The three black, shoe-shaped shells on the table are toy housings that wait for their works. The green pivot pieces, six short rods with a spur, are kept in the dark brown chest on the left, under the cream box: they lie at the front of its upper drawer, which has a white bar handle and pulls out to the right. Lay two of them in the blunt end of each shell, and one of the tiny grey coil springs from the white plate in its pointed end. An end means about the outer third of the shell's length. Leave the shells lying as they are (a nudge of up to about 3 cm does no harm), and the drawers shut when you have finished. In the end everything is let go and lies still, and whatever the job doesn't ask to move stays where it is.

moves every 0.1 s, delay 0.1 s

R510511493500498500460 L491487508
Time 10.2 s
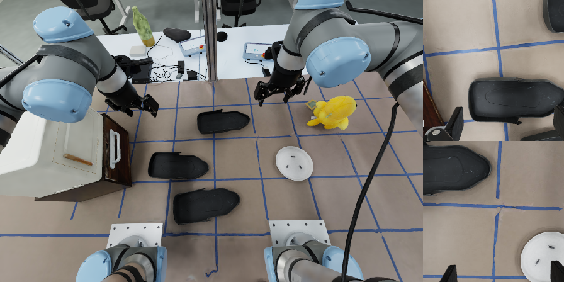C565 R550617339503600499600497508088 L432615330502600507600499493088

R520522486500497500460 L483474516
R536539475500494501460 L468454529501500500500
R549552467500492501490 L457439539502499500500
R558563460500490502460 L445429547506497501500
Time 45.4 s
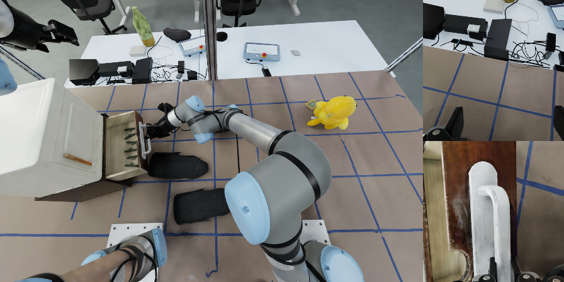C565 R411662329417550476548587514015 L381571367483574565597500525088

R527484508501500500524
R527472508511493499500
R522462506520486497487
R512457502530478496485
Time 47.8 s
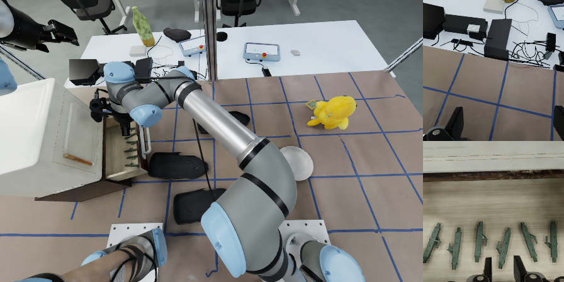C565 R396644327458590488472500596024 L381571367483574565597500525088

hold
R494508488499504502500
R488515477499507503500
R482526468498510504500
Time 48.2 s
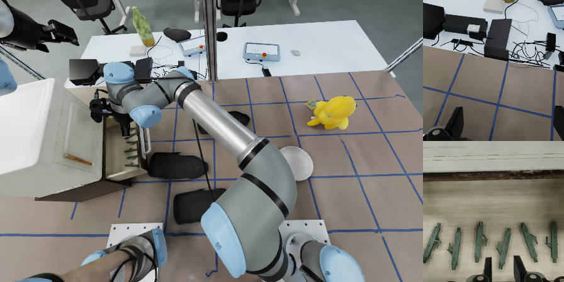C565 R395646325457590488474500597024 L381571367483574565597500525088

R478532463499511505500
R480532470499509504500
R484531478499506503500
R490521487500503502500
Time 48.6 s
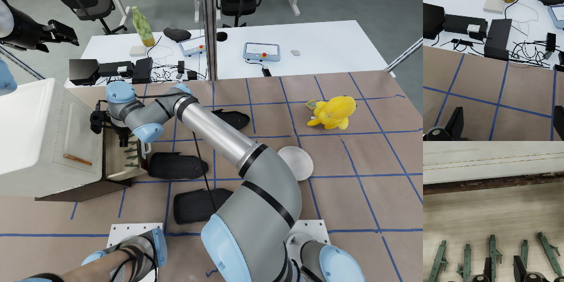C565 R390654318453588491481500598024 L381571367483574565597500525088

R494513493
R497508497
R499505498
R500503499
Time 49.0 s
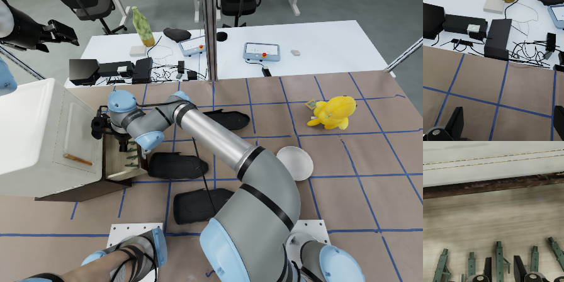C565 R389656317452588492482500598024 L381571367483574565597500525088

hold
hold
hold
hold
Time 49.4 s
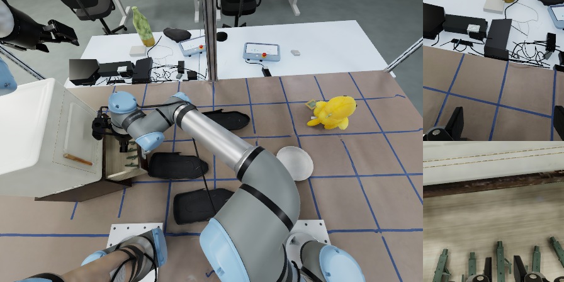C565 R389656316453588492482500598024 L381571367483574565597500525088

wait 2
R496505500
R492511499
R488516498
R485521498
R484523497
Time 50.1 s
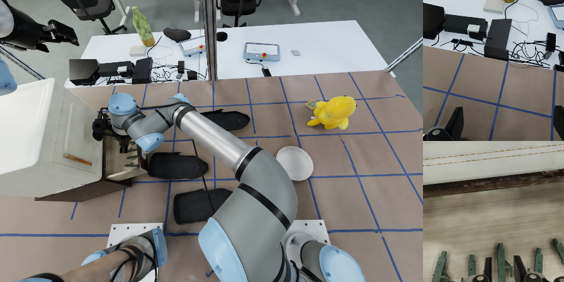C565 R387660316453588491482500598024 L381571367483574565597500525088

R484524497
R487523498
R490522499
R493520499
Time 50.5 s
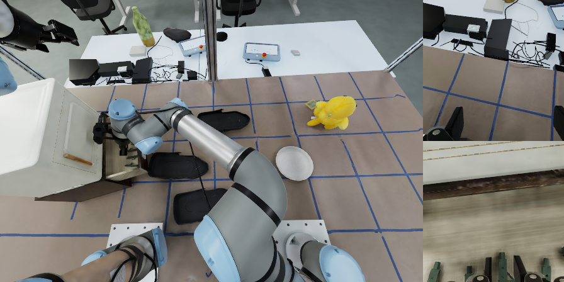C565 R384665315453588491482500598024 L381571367483574565597500525088

R496518500
R497513500
R499509500
R499506500
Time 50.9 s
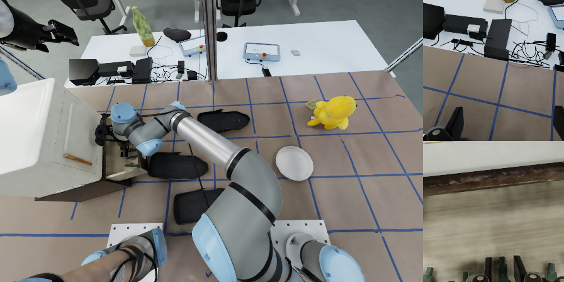C565 R383668315452588492482500598024 L381571367483574565597500525088

R500504500
R500503500
R500502500
R500502500
hold
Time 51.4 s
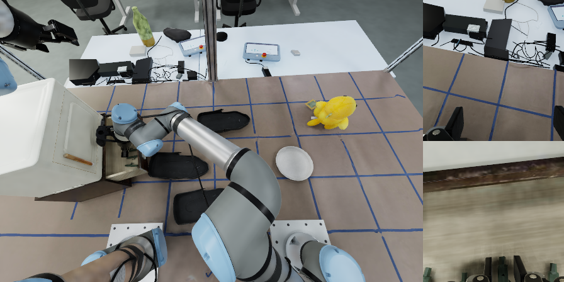C565 R383669315452588492482500598024 L381571367483574565597500525088

hold
R500501499
R500502499
hold
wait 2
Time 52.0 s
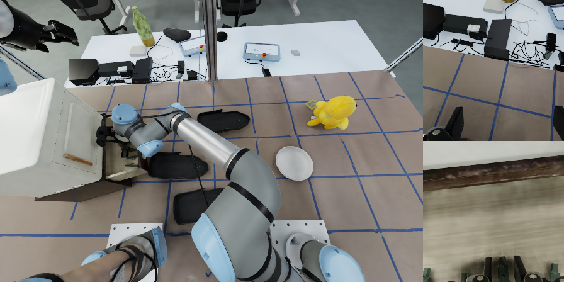C565 R383669315452587492482499598024 L381571367483574565597500525088

hold
R500500500
R501498500
R501498500
hold
R500498500499501500476
R500498500499501500476
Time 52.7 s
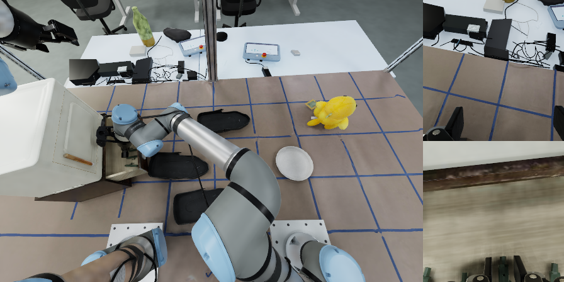C565 R383669315452588492482500598024 L381571367483574565597500525088

R500498500499501500476
R500498500
R500498500500500500489
R500498501500500500491
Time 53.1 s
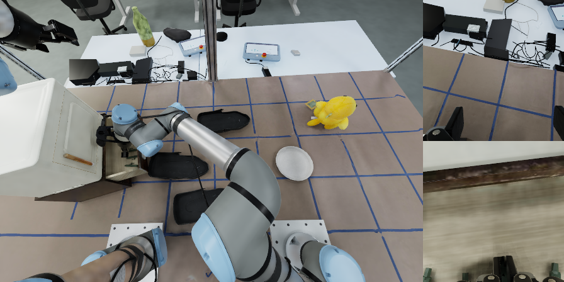C565 R383669315452587491483500599009 L381571367483574565597500525088

R500498501500500500491
R500498501500500500491
hold
hold
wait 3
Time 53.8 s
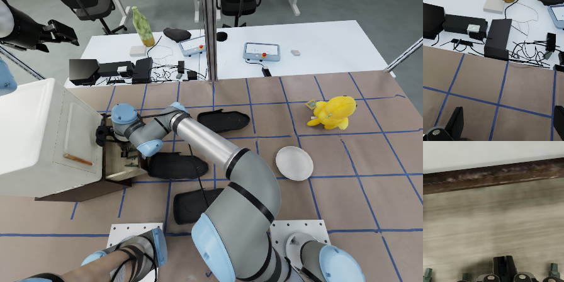C565 R383668315453588491483500599009 L381571367483574565597500525088

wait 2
R500485500
R500469499
R501447499
R501428499
R515420495
R529418490
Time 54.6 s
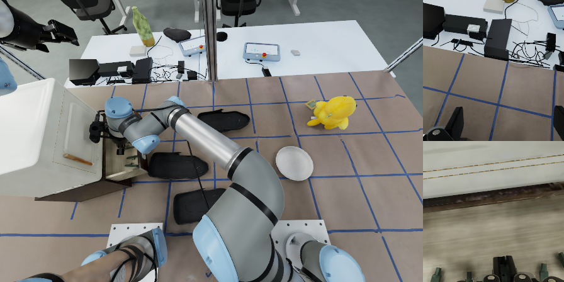C565 R383657315453588491483501599009 L381571367483574565597500525088

R553434482498505505491
R573450476495510508491
R587472470492515512491
R596487467490519515491
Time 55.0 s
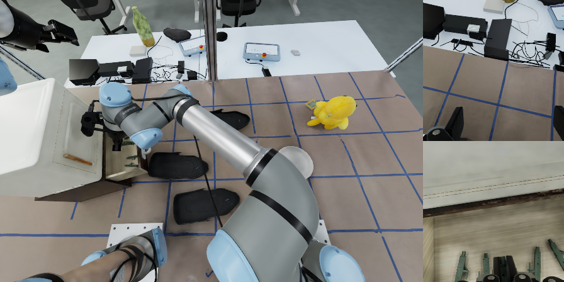C565 R399641311447585492490503599009 L381571367483574565597500525088

R592515468490519515491
R586538469491519515491
R564564476493514511491
R544582482495510508491
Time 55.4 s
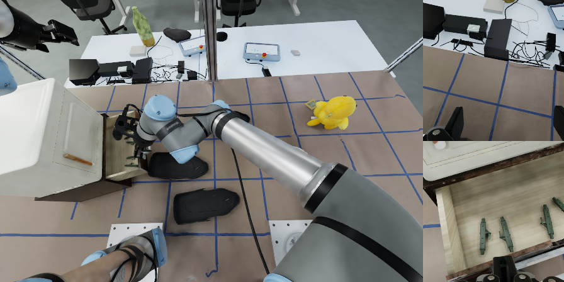C565 R417646305437578494503510599009 L381571367483574565597500525088

R526592488497505505491
R513596492498503503491
R502590493
R494580494
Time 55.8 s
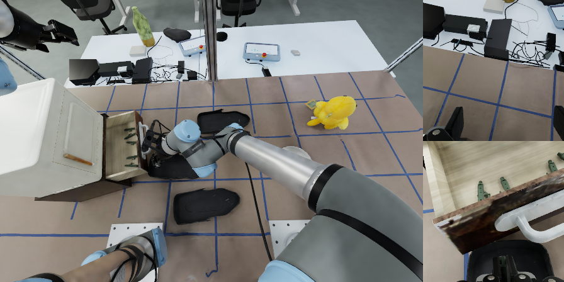C565 R423668302434575495507512599009 L381571367483574565597500525088

R486569493
R481560491
R482548492
R485537494
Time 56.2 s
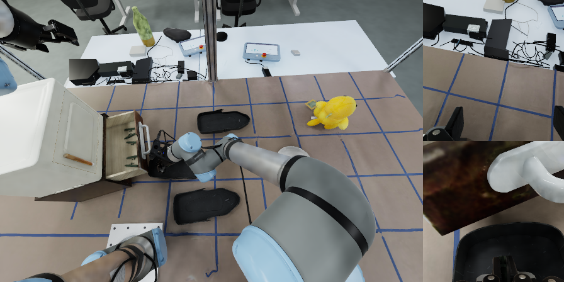C565 R420684301434575495507513599009 L381571367483574565597500525088

R489528496
R492522497
R495515498
R496509498
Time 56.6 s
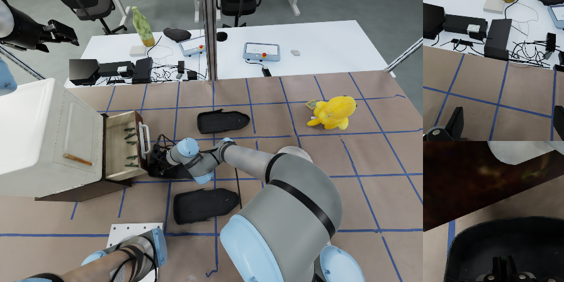C565 R417691300434575495507513599009 L381571367483574565597500525088

R498505499
R499502499
hold
hold
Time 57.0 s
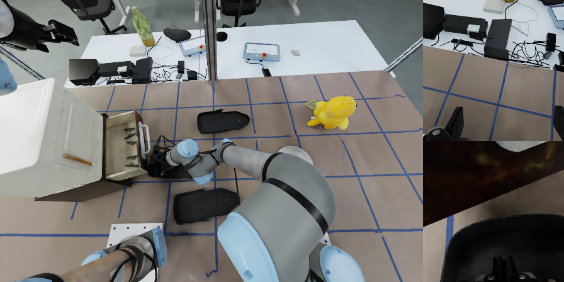C565 R417692300434575495507513599009 L381571367483574565597500525088

hold
R499500499500500500514
R500500499500500500510
R506486501500500500510
R511472503500500500510
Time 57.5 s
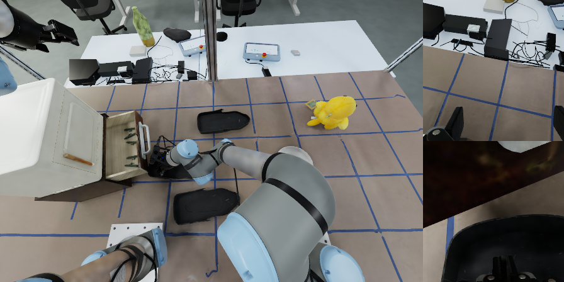C565 R417692299434575495507513599018 L381571367483574565597500525088

R520449506
R526429508
R523413507
R517403505
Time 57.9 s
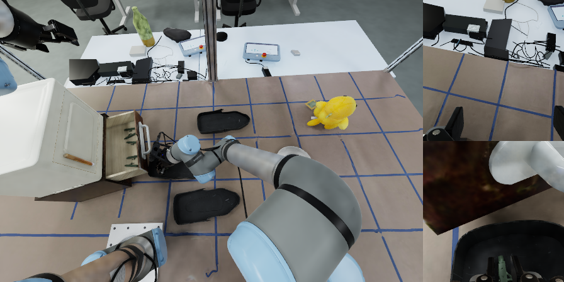C565 R421680301434575495507513599019 L381571367483574565597500525088

R510396503501499499500
R503392502
R486402505505492493505
R471414509508485487505
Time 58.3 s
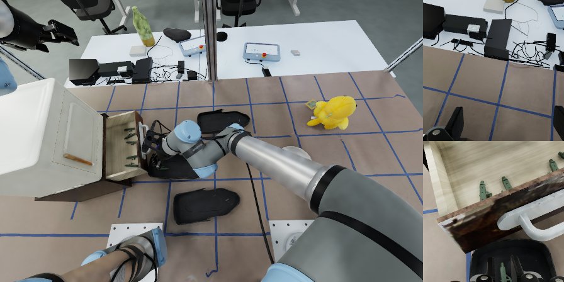C565 R423656302435576495507512599019 L381571367483574565597500525088

R453441512511478481505
R441464515513473476505
R436494516511477480500
R435516515508482484500
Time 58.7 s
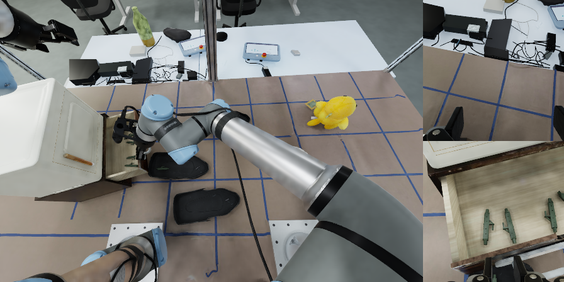C565 R411642306449586492490503599024 L381571367483574565597500525088

R444532510505489490500
R452542506503494495500
R464540502502497497500
R473535500
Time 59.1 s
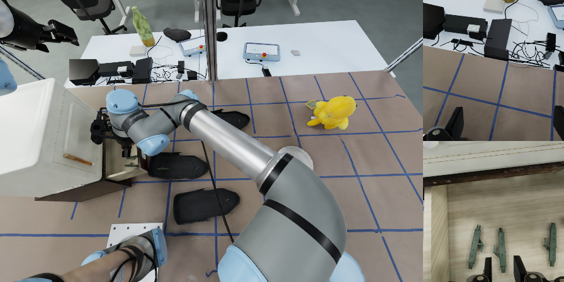C565 R397651308457590491481500598024 L381571367483574565597500525088

R483524499
R490515499
R495508500
R498504500
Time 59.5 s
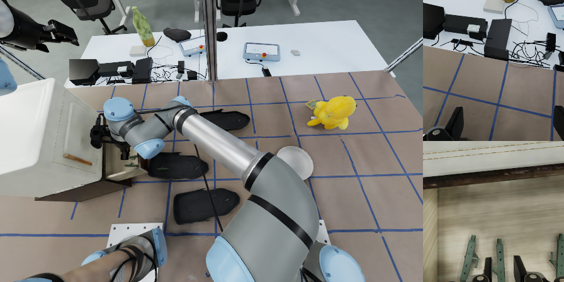C565 R394656308457590492480500598024 L381571367483574565597500525088

hold
hold
hold
hold
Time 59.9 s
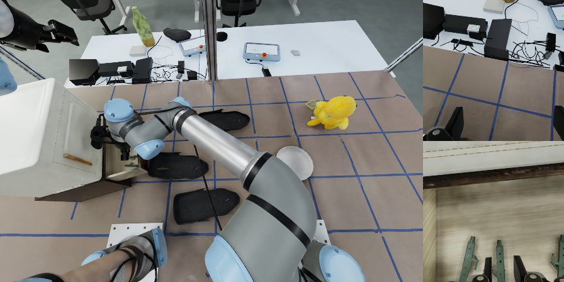C565 R394656308457590492480500598024 L381571367483574565597500525088

hold
R497505500
R493511499
R489517498
R487520497
R486522497
R486523497
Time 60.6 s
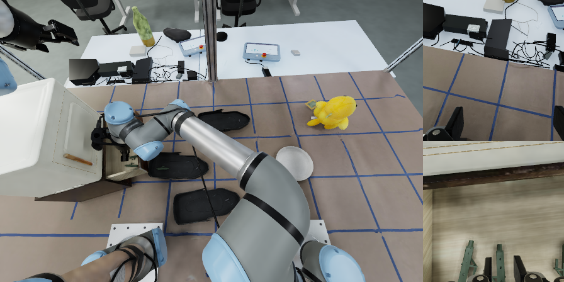C565 R391660307457590492480500598024 L381571367483574565597500525088

R489523497
R491522498
R495519498
R497517499
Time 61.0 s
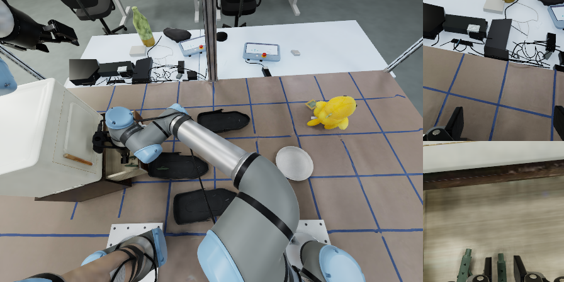C565 R388666307457590492480500598024 L381571367483574565597500525088

R498513499
R500510499
R500506499
R500504499
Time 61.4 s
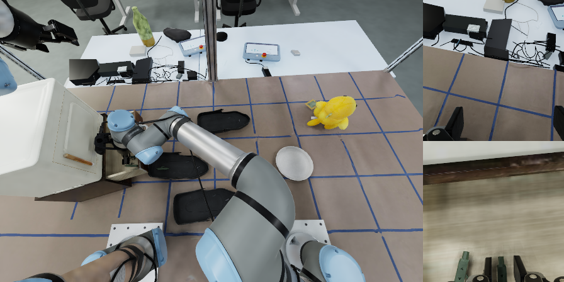C565 R388668307457590492480500598024 L381571367483574565597500525088

R501503499
R501502499
R501502499
hold
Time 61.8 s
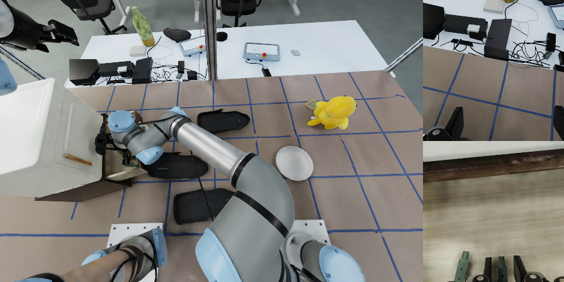C565 R388669307457590492480500598024 L381571367483574565597500525088

hold
hold
hold
hold
R499499501500500501476
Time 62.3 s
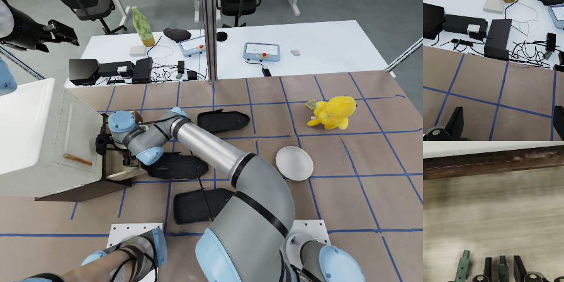C565 R388669307457590492480500598024 L381571367483574565597500525088

R499499501500500501476
R499499501500500500476
R500499500
R500499501500500500490
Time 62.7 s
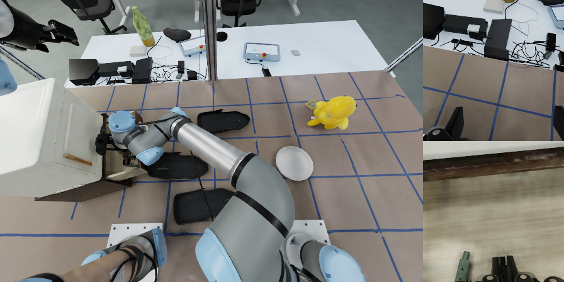C565 R388669307457590492480500598009 L381571367483574565597500525088

R500499501500500500491
R500499501500500500491
R500500500500500500491
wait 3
R501484498
R501468496
R504446489
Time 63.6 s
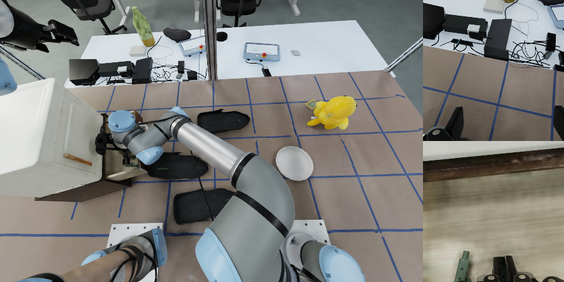C565 R388667306457590491480500598009 L381571367483574565597500525088

R505427482
R521421485
R536418491500501501491
R560435505502505507491
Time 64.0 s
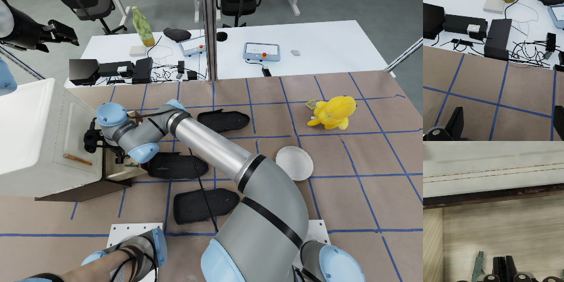C565 R392649303457590492481500598009 L381571367483574565597500525088

R580453516504510512491
R593471525506515518491
R602484530508519521491
R598510528508519522491
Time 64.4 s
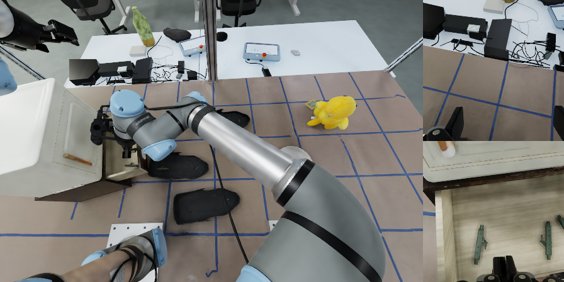C565 R413640309445584501492494599009 L381571367483574565597500525088

R592532526508518521491
R566559517506513515491
R543579510504509510491
R519581502502505506491
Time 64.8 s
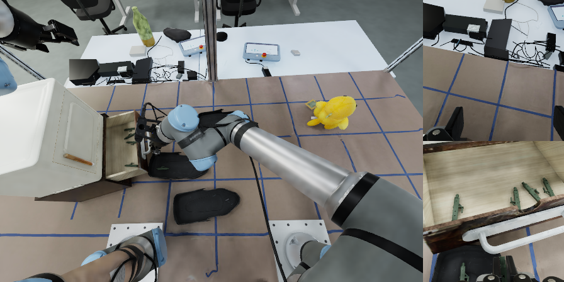C565 R430652314435575512505488599009 L381571367483574565597500525088

R502580497501503503491
R488572494
R478564491
R471559489
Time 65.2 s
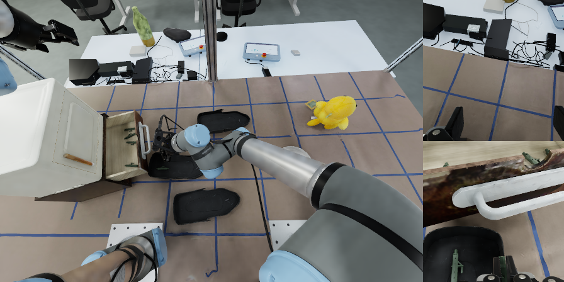C565 R428670313434574514507488599009 L381571367483574565597500525088

R467555488
R465551489
R464549489
R470542491
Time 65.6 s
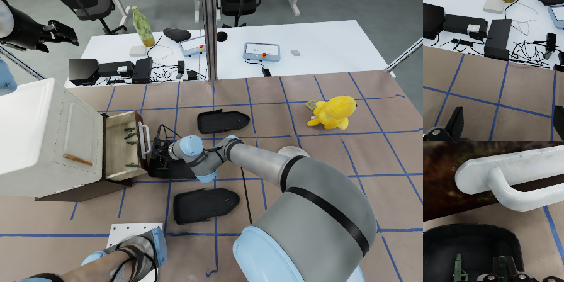C565 R421681311434574514507488599009 L381571367483574565597500525088

R477535493
R484527495
R489522496
R493515498
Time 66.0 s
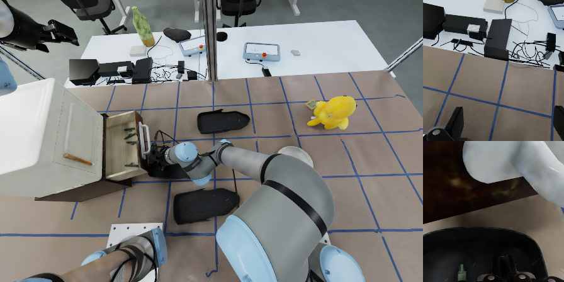C565 R416690310434574514507488599009 L381571367483574565597500525088

R496510499
R498505499
R499502500
hold
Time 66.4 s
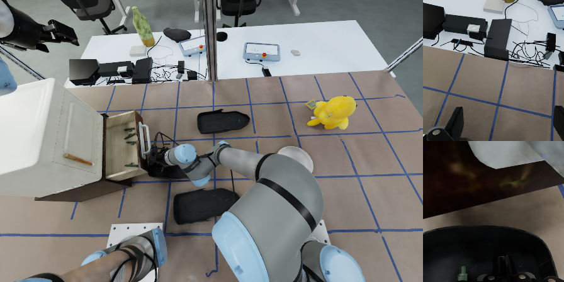C565 R415692309434574514507488599009 L381571367483574565597500525088

hold
hold
hold
R500500500500500500514
R500499500500500500511
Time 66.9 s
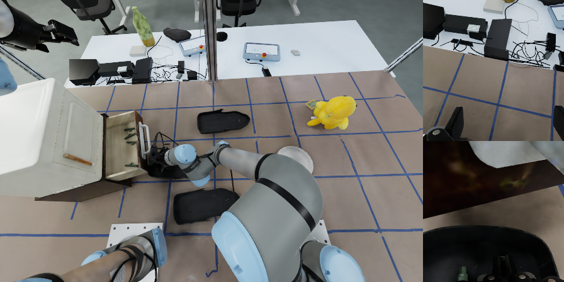C565 R415692309434574514508488599009 L381571367483574565597500525088

R507485502500500500511
R513470504500500500511
R526447507
R536429510
